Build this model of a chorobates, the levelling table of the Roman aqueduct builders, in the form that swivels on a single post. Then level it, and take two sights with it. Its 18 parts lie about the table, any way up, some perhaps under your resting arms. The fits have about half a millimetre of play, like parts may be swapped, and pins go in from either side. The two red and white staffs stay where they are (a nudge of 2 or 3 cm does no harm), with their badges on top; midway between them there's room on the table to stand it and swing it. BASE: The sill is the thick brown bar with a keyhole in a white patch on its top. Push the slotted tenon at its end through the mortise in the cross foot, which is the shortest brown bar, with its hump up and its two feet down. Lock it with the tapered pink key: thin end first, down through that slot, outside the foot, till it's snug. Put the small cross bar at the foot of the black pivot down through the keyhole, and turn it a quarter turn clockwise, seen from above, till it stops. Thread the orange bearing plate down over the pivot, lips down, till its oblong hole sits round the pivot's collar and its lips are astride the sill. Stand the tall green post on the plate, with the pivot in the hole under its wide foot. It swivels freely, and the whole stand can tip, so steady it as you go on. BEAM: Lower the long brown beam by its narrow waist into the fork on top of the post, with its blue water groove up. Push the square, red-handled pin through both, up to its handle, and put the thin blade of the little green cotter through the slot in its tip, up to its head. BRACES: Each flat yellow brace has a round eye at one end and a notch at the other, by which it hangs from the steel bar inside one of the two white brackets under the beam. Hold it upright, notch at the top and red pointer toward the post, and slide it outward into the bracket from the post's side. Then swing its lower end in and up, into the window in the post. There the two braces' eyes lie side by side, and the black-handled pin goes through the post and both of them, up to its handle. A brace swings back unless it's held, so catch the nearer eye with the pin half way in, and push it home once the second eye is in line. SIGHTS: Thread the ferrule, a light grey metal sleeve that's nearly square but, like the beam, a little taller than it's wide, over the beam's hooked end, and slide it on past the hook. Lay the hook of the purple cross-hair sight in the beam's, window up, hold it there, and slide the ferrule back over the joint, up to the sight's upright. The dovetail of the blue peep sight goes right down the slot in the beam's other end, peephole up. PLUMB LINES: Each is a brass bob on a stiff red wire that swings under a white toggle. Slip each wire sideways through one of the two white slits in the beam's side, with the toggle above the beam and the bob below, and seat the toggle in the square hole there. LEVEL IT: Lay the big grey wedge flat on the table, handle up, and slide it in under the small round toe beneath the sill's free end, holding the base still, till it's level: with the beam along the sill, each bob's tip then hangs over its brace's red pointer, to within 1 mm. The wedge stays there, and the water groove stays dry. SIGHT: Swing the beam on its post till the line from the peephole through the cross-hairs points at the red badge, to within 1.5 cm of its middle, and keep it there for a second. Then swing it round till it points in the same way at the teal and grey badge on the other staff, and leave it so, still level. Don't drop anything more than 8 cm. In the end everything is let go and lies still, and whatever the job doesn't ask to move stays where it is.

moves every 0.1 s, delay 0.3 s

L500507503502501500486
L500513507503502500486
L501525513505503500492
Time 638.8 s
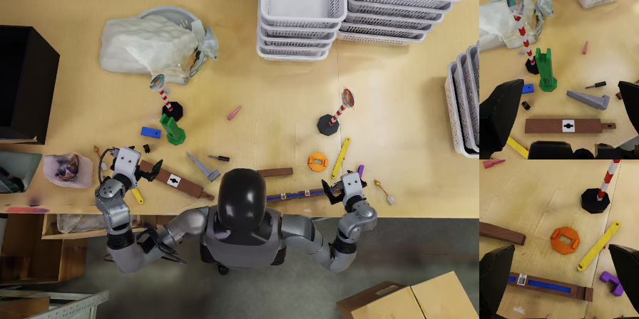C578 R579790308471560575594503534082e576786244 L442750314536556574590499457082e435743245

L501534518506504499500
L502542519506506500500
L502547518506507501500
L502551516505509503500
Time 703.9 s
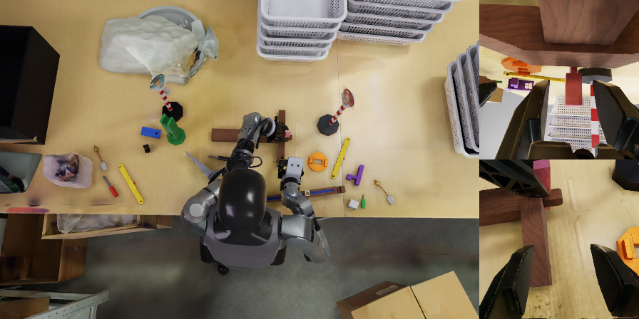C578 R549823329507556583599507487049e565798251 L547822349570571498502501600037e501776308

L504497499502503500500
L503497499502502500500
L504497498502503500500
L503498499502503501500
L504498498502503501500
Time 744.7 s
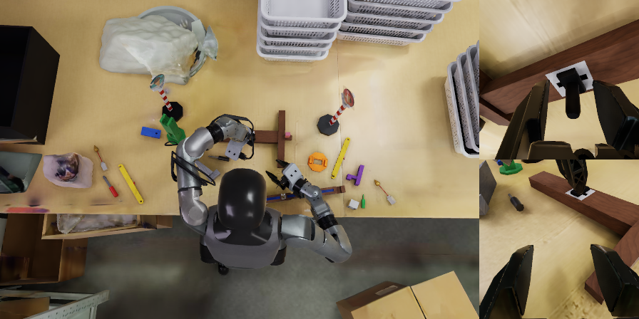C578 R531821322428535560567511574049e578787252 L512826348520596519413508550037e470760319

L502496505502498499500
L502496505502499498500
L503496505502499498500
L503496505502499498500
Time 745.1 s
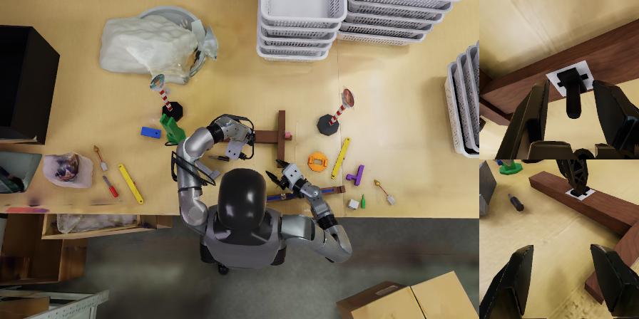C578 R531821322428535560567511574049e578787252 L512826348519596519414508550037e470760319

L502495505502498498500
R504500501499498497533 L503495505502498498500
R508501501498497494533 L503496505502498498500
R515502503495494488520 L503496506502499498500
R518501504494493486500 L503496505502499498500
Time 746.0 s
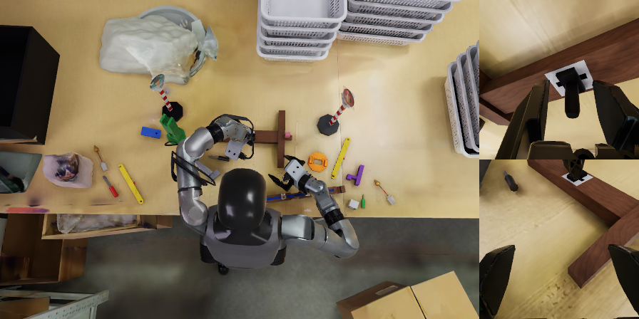C578 R537823323430549552561504579081e583782257 L511826348519596519413508549037e470760319

R540507504487489472500 L502496505502498499500
R542508504487489471500 L502496505502498499500
R545508504487489470500 L503496505502499498500
R545508504486489469500 L503496505502499498500
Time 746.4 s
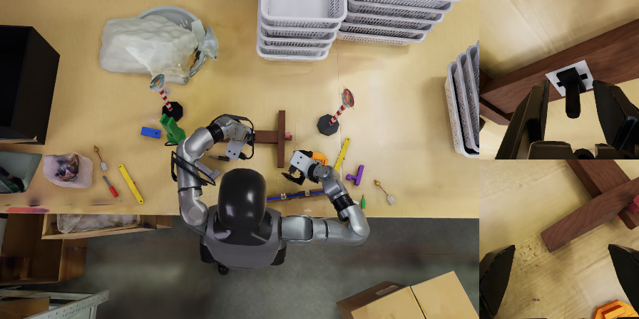C578 R547823325442574535548497588081e587773267 L512826348520596519413508550037e470760319

R543507503488490472500 L503496505502499498500
R541508501489492474500 L503496504502499498500
R532505501491493480500 L503496505502499498500
R526503504494495483500 L503496505502499498500
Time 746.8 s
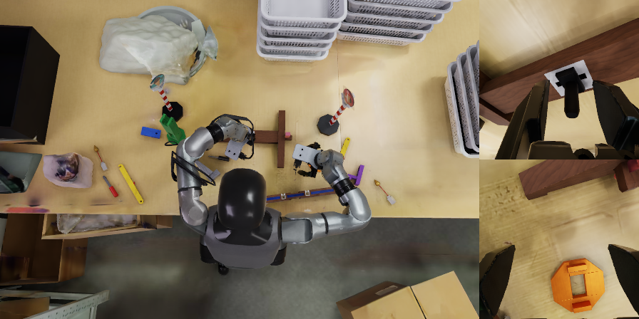C578 R560824327467593515531496595081e587768277 L511826349519596519413507549037e470760319

R521501504496496487500 L503496505502498498500
R517500504497497490500 L503496505502498498500
R513499504498498492500 L503496505502498498500
R510498505499498494500 L503496505
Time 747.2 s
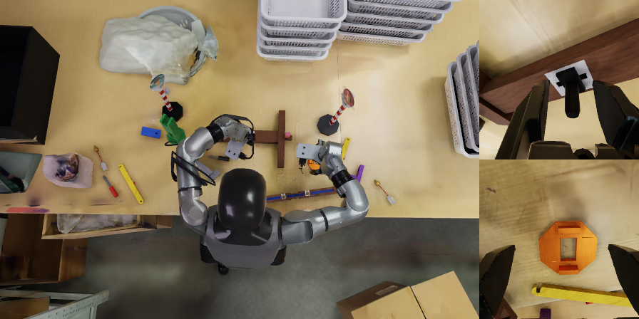C578 R570826327489599503521500598081e586767283 L511826348520596519413508549037e470760319

R508497506500499496500 L503496505
R506497506501500497500 L502496505
R504497506 L502496504
R503497505 L501497502
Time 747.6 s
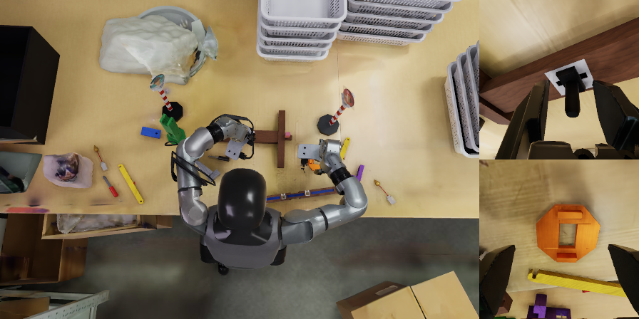C578 R573827327497600498518502598081e585767285 L512826349520596520413508549037e470760319

R502496505 L501497502
R502496506 L501497502
R502496506 L501498503
R502496506 L501498503
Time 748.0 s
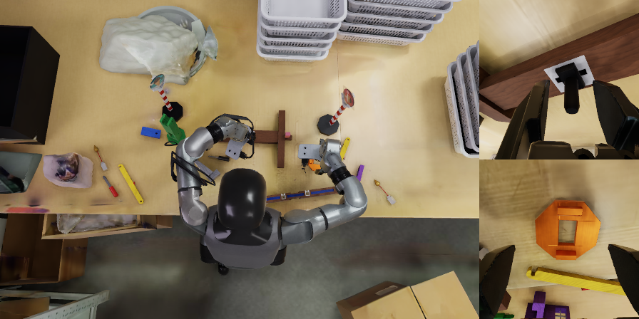C578 R574827327499600498517503599081e585767285 L512826349520596521413508549037e470760319

R502496506 L501498502
R502496506 L501498502
R502496506 L502498502
R502496506 L501498502
R502497504 L501498502
R501498503 L501498502
R501498502 L501498502
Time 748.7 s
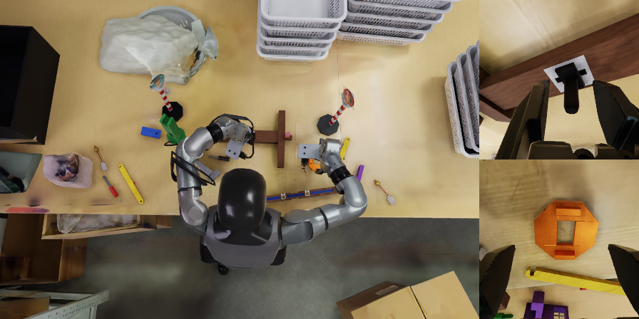C578 R574827328499600498517502599081e585767285 L512826349520596521413508549037e469760319

R501498502 L501498502
R500498502 L501498502
R501498502 L501498502
R501499502 L501498502
R500499502 L501498502
R500498502 L500498501
R500498502 L500499501
R500498502
R500499502
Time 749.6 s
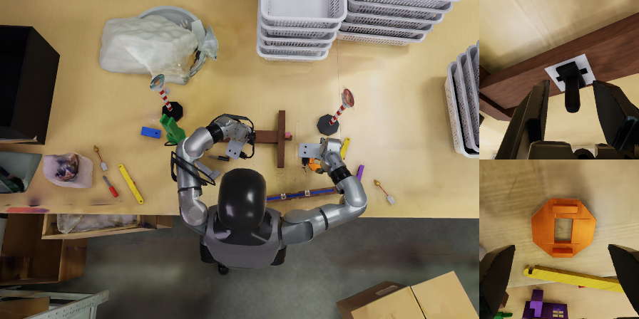C578 R575827328499600499517502598081e585767285 L512826349520596521413508549037e470759319

R500499502
R501506502
R502513502502501499500
R503518501
R503519500502501499500
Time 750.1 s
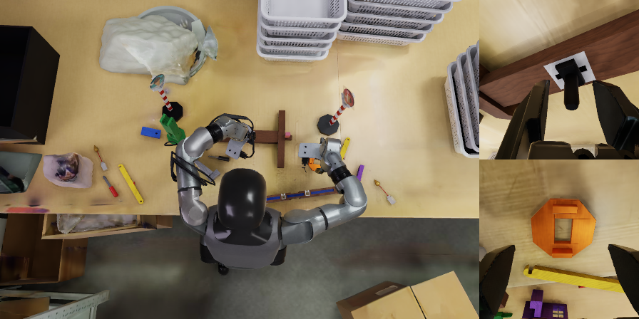C578 R574827328499600499518502598081e585767285 L512825350521595522413508548037e469759319

R503516500
R502513500
R501510500
R501508500
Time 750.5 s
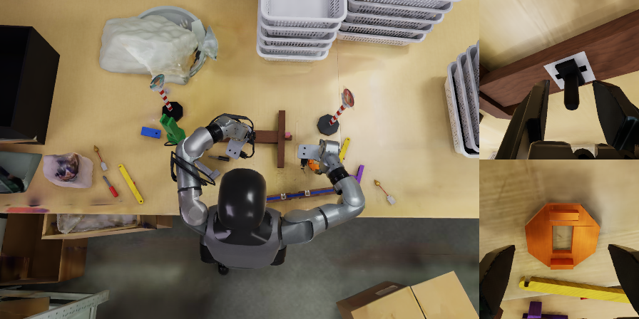C578 R575833328500600500519500598081e584770285 L512825350521595522413508548037e469759319

R502504500
R502502500
hold
hold
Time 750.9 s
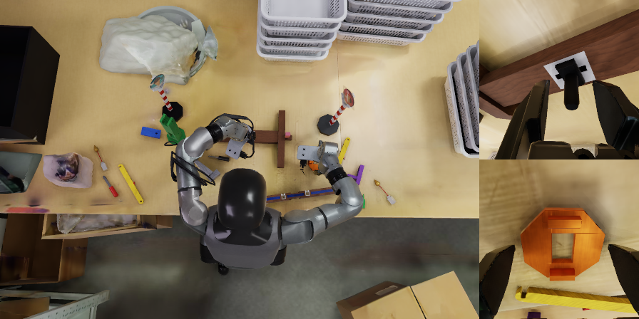C578 R575836329500600501519499598081e583771286 L512825350521595522413508548037e469759319

hold
hold
R500501499500500500460
R500501499499500500460
R500500499500500500460
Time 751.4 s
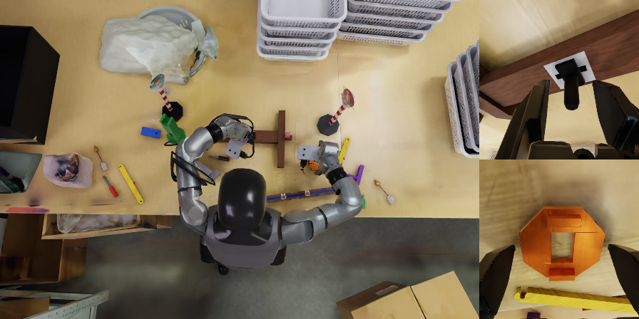C578 R575836329500600501519499598081e583772286 L512825350521595522413508548037e469759319

R500500499500500500460
R499500499500500500460
R500500499
hold
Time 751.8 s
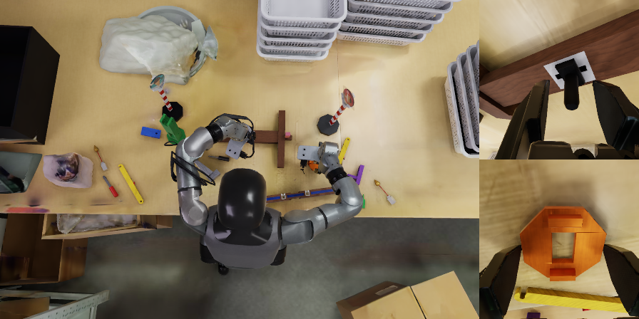C578 R575836329500600501519499598070e583772286 L512825350521595522413508548037e469759319

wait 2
R500493500 L499493499
R500485500 L497485497
R496479499500500502490 L495476494
R493475500501500504490 L494471491
R482480498501500508490 L489480496496500502500
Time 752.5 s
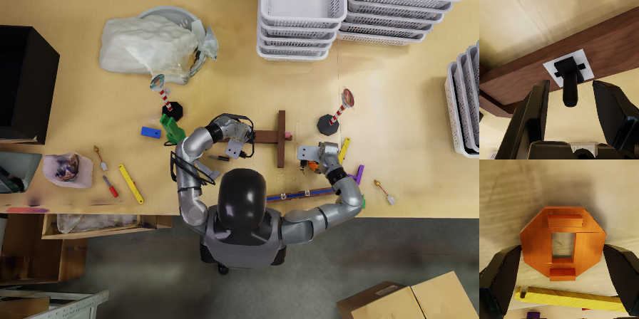C578 R575835328500600501518499598070e583771285 L511824350520595523413507548037e469758319

R475485496501499511490 L484492501495499504500
R463485492501498516490 L481499506495497505500
R457482490501498520490 L480500508495496504500
R446474488502497525490 L483500507496497504500
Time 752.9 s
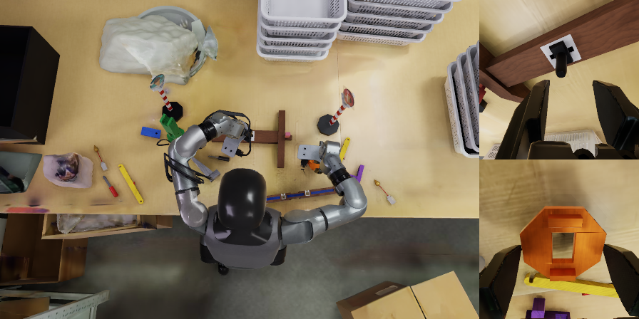C578 R572829327496600501518500598070e585768284 L508815350519596522413506548037e465753318

R439467488504496529490 L485500506497498503500
R438459487505494531490 L488500505498499503500
R439453487507493532490 L490500504498499502500
R445446486509492533490 L494500503
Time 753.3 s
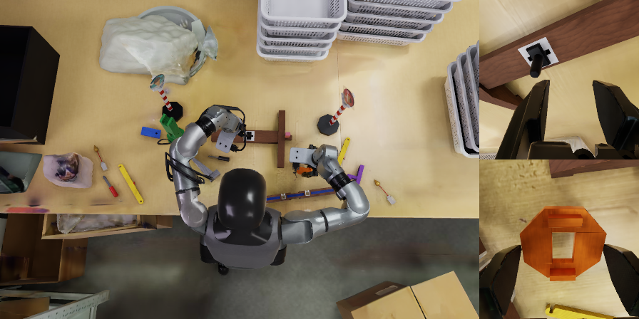C578 R557823322472596500515504599070e586767280 L502815352514597518410505544037e466752318

R450441484510491533490e503503481 L497501501
R462440483511490530490e503504480
R470442484512489527490
R483451485511490521490
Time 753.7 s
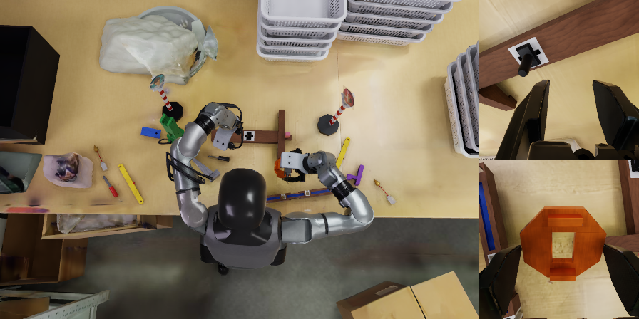C578 R538809317439579503508503600070e588766275 L499815353512598516410504543037e467752319

R489458486509491518490
R494468488507493514490
R497473490507493511490
R499481491505495508490
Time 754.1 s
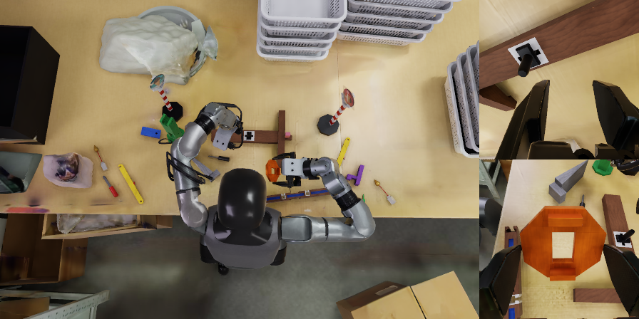C578 R529792311418558503498493600070e589767268 L499815353512598516410504543037e467752319

R499485493504496507490
R499489495502497505490
R499491495501497504490
R500494497500499503490
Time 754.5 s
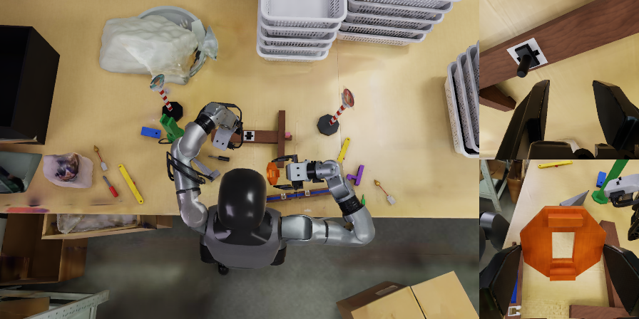C578 R529785308412548501493486599070e589768264 L499815353512598516410504543037e467752319

R500496498
R499497499
R499497499
R499497499
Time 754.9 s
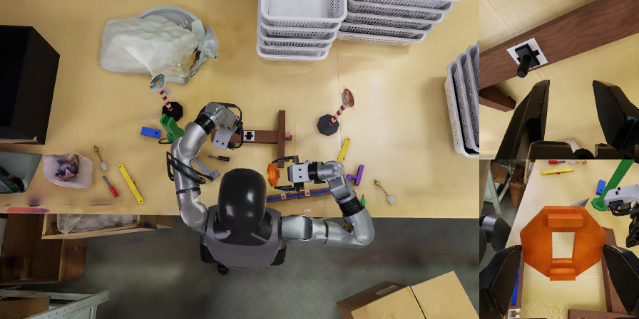C578 R529783307411546500491484598070e589768264 L499815353512598516410504543037e467752319

R499497499
R499497499
R499497499
R499498499
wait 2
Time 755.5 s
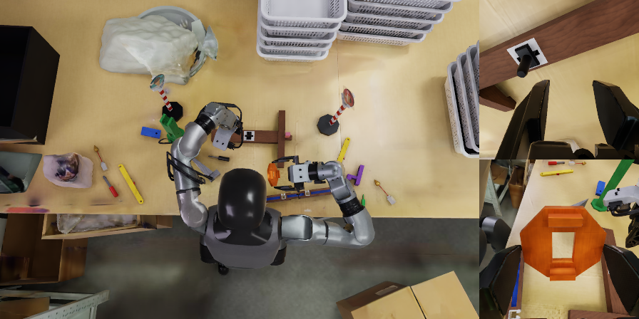C578 R529782307411545499491484598070e589768263 L499815353512598516410504543037e467752319

hold
L501498497499500497540
L503496494498501494540
L507493488496502487531
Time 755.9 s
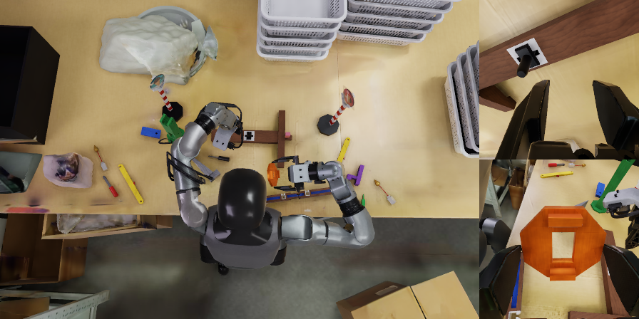C578 R528782307410544499491484598070e589768263 L499815353512598516410504543037e467752319

L511491484495503483512
L514488479494504477500
L518485474493505473500
L521483470492507469500
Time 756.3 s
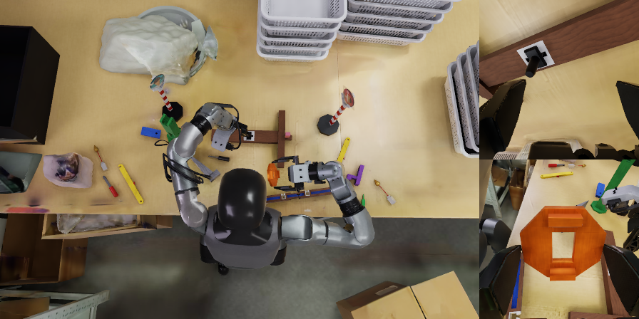C578 R528782306410544499491484598070e589768263 L500813351521597513411513543080e463752318

L523481469492507467500
L523479468492507466500
L523477469492507466500e477520487
L523476469492507466500e480522488
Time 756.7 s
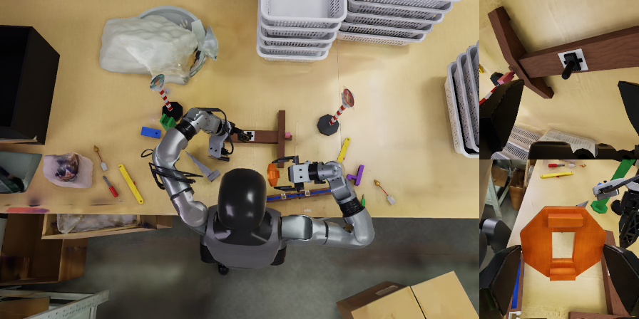C578 R528782306410544499491484598070e589768263 L503809343551586503422544543081e453754314

L523472471494507465500
L520471472494506466500
L519472471494506466500
L519473470493506466500
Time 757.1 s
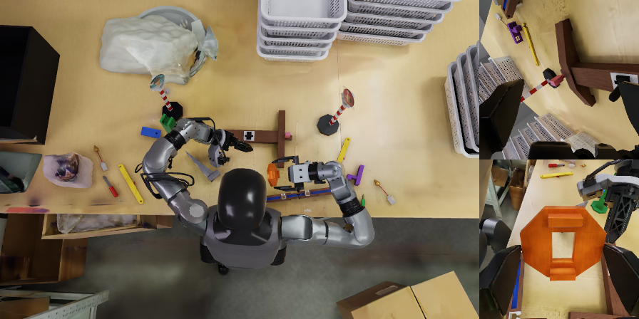C578 R528782306410544499491484598070e589768263 L510804332579560490448575540081e445760309

L518473471493505465500
L517473471493505465500
L516472470493505465500
L513475475495504471500e504529493
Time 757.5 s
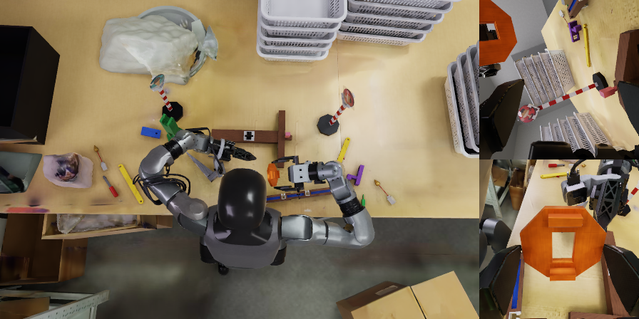C578 R528782306410544499491484598070e589768263 L516797322595523481484593533081e441767306

L510479480496503476500e505527493
L507481486498502481500
L506484488499502485500
L504488490499502489500
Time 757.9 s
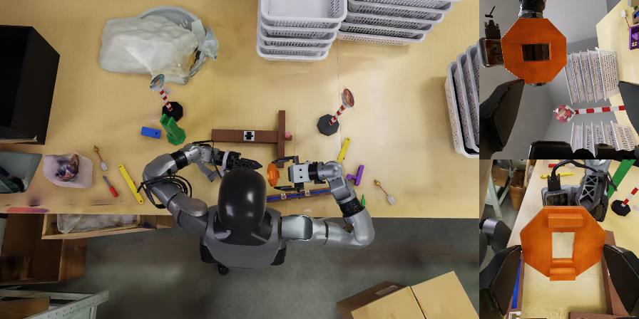C578 R528782306410544499491484598070e589768263 L521790312596485476521595524081e442776304

L503491492498502491500
L502492493498501492500
L501494494498501493500
L500495496499500496500
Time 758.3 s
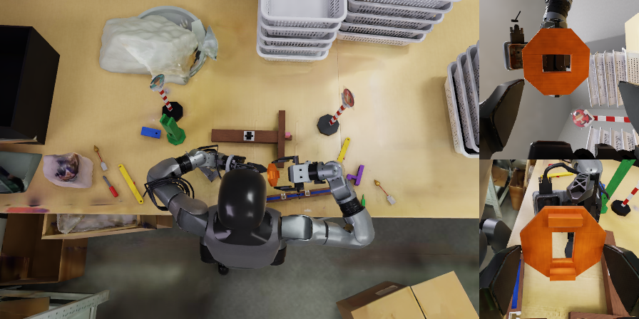C578 R528782306410544499491484598070e589768263 L523786309592470474536591522081e444782303

L500496497
L500497498
L499497498
L499497498
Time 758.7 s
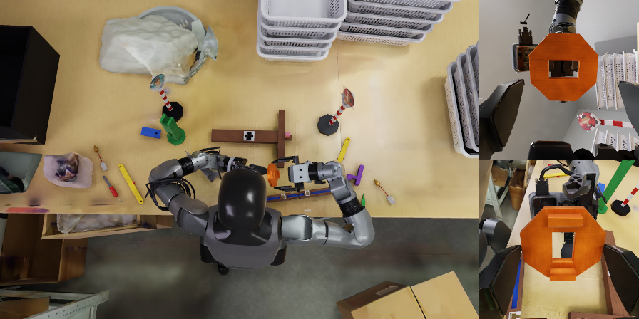C578 R528782306410544499491484598070e589768263 L524785307589464473541589520081e445783303

L499497498
L500497498
L500497498
L500498498
L500498498
L500498499
L500498499
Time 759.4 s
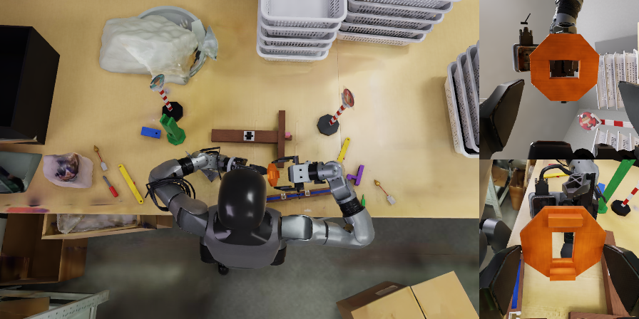C578 R528782306410544499491484598070e589768263 L524785307589464473542589520081e445783303

L500498499
L500498499
L500498499
L500498499
L500498499
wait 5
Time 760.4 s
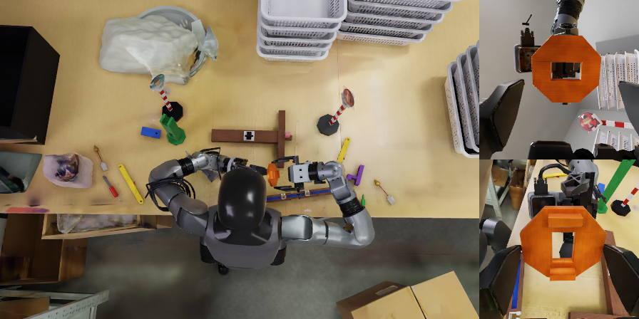C578 R528782306410544499491484598070e589768263 L524785307589463473542588520081e445783302

L506496499
L512492497500500499500
L516489496
L517489495
L514492496
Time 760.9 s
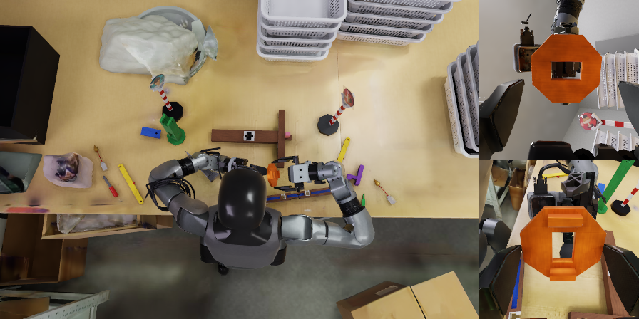C578 R528782306410544499491484598070e589768263 L525784307589463474542589520081e445784303

L512493497
L509495498
L507495498
L504497499
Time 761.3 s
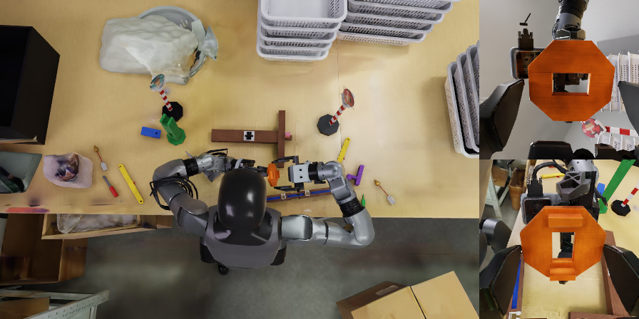C578 R528782306410544499491484598070e589768263 L530781305589463474543588520081e448785304

L502498499
L501498499
L501498499
L501498499
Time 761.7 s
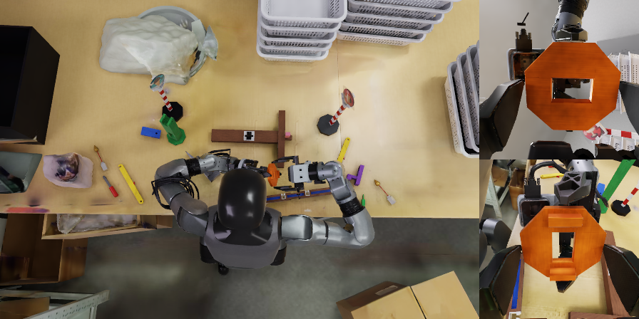C578 R528782306410544499491484598070e589768263 L532780305589463474543588520081e449785304

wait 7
L500500500500500500460
L500500500500500500460
L500501500500500500460
L500501500500500500460
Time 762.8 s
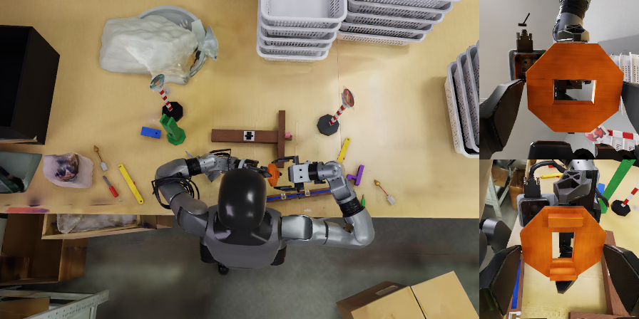C578 R528782306410544499491484598070e589768263 L532780305589462474543588520076e449785305

L500501500500500500460
hold
hold
hold
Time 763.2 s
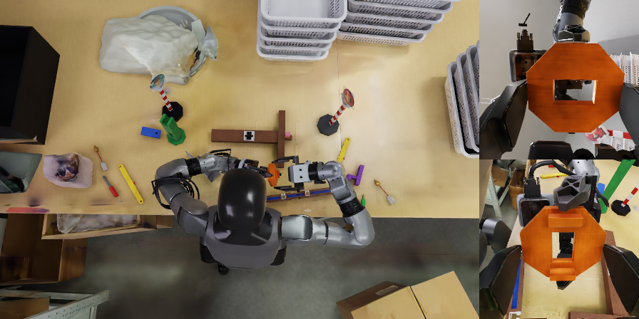C578 R528782306410544499491484598070e589768263 L532780305589462474543588520070e449785305

hold
R500500500500500500514
R500500500500500500513
R500500500500500500510
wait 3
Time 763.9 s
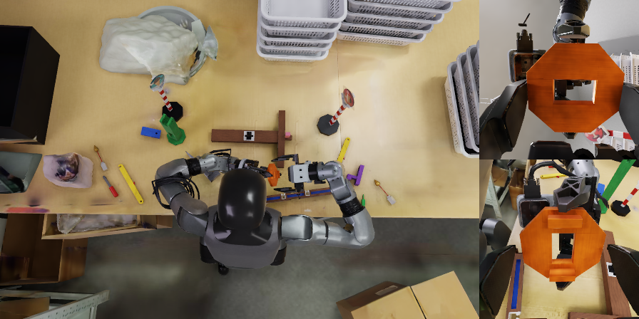C578 R528782306410544499491484598080e589768263 L533780305589462473543588520070e449785305

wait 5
R507497500
R514493500
R519490500
R520489501
R517490500
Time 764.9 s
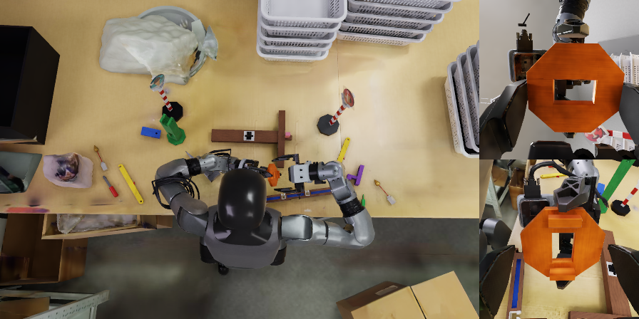C578 R529781306410544499491484598081e589768263 L533780305589462473543588520070e449785305

R514492500e502487496
R511494500e502485496
R509495500
R505495501
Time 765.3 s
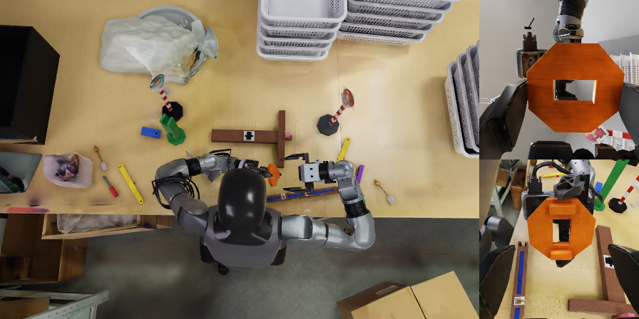C578 R536778306410544499492485598081e589767261 L532780305589462474543588520070e449785305

R502498501
R501499500
hold
hold
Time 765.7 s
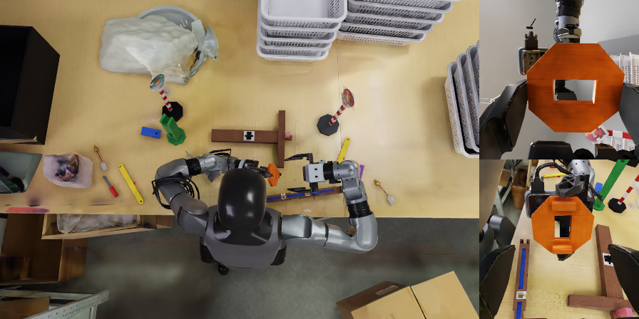C578 R538777306410544499491484598081e589764260 L532780305589462474543588520070e449785305

R503504506499502499500 L499501503497498502490
R505508512497505499500 L498503505495497504490
R508517522494510498500 L497505509490495507490
R511524528492513497500 L497506511487493509490
R510532530491515495500e501494514 L495510516482491513490
R508537529489516495500e500498514 L494511518479489515490
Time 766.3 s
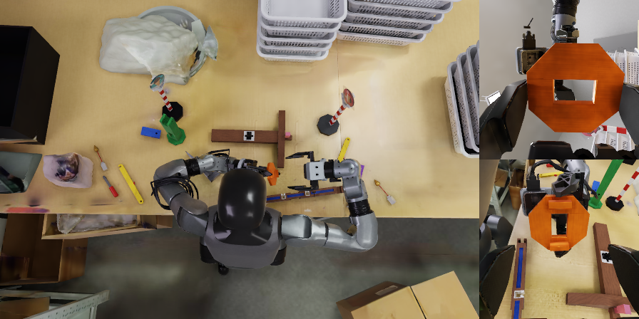C578 R539778309410544501494485599081e589764261 L532781306591465477539590518070e448785304

R502541525489515494500 L492512521477488517490
R496541522490514494500 L492513521475487517490
R491535514492511494500 L492513522475487518490
R488529508493508494500 L492513521474487518490
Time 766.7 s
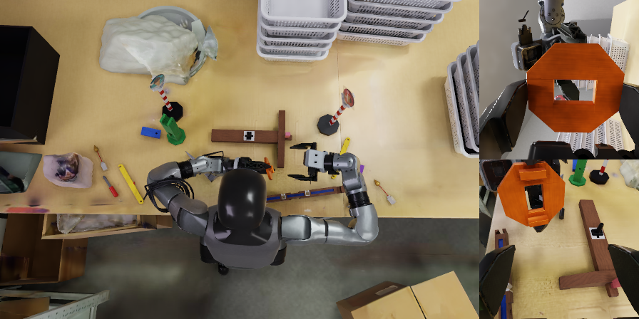C578 R542788319413548513512495599081e589763266 L529786312598479495522598503070e443783301

R488520505496505496500 L491514521474487519490e492493493
R490516504497503496500 L491514521475486518490e494495496
R493513503498502497500 L491512522476486518490
R493510503499502497500 L491514522476486519490
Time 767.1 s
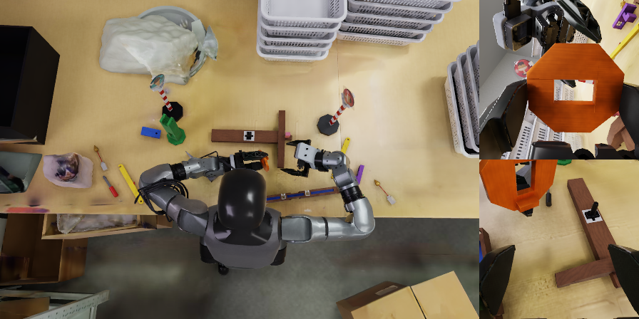C578 R538798325418554519524502597081e589767270 L526792320599504515500597476070e438778299

R496506502 L490515522475486519490
R498502501 L490517520474486519490
L490516520474486519490
L490516519474486520490
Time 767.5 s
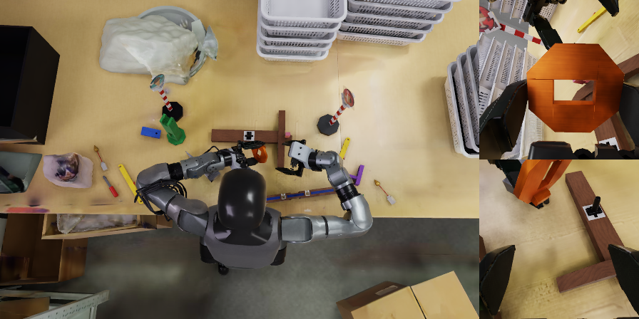C578 R536802326420556520528505596081e588769272 L523797328591532527486584448070e438776299

L488517521474486520490e522497522
L487518523475485520490e526497522
L486517525476484520490
L486515526476484521490
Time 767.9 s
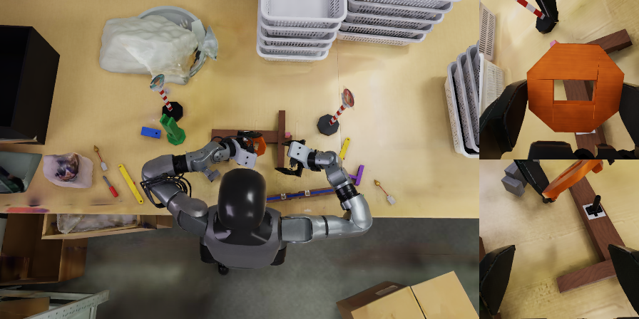C578 R535802326420557520528505596081e588769272 L520802335576560526479560423070e443773306

L485517524476484521490
L485517523476484520490
L486514520480486516490
L488510517484488514490
